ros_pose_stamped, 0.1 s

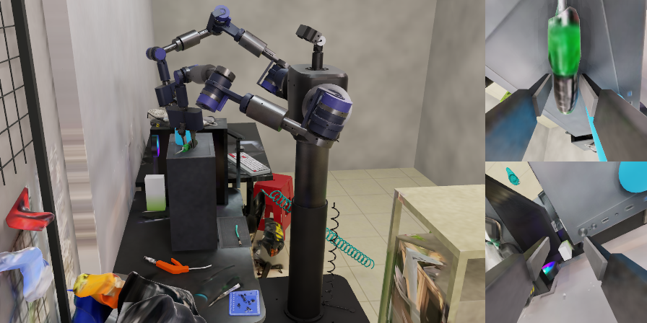R 531 -384 535, -17 0 -99, 49 87 -8, 44. L 460 -131 481, -10 -18 -98, 86 -51 0, 36. Camera 431 1775 1091, -10 -93 -34, -99 11 0
right_pose: {position: {x: 0.5315, y: -0.3844, z: 0.5353}, orientation: {x: -0.257, y: -0.963, z: 0.022, w: 0.081}}
right_gripper: {position: 0.0444}
left_pose: {position: {x: 0.4598, y: -0.1305, z: 0.4813}, orientation: {x: 0.863, y: 0.494, z: -0.090, w: 0.051}}
left_gripper: {position: 0.0358}

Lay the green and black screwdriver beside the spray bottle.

right_pose: {position: {x: 0.5295, y: -0.3839, z: 0.5336}, orientation: {x: -0.257, y: -0.963, z: 0.023, w: 0.082}}
right_gripper: {position: 0.0452}
left_pose: {position: {x: 0.4598, y: -0.1305, z: 0.4812}, orientation: {x: 0.861, y: 0.497, z: -0.089, w: 0.051}}
left_gripper: {position: 0.0507}
